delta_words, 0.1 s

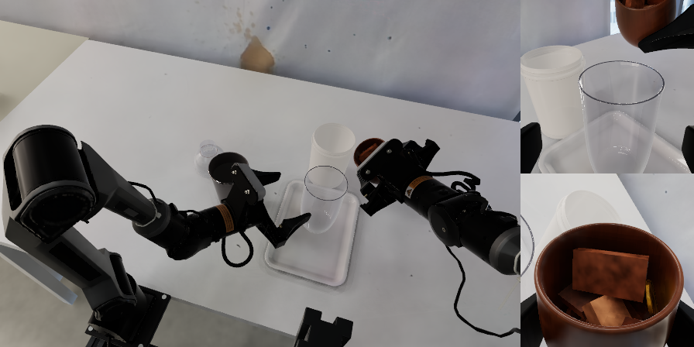R 229 533 425, -18 53 83, 68 -54 49, 75. L 56 575 378, 84 22 49, 49 3 -87, 99. Camera 727, 0 80 60, 100 0 0

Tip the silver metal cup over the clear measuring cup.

R left 10 down 8 away 15 ccw 10 tipright 16 close 12 L left 38 up 13 away 5 tipaway 4 ccw 3 tipleft 6 open 1
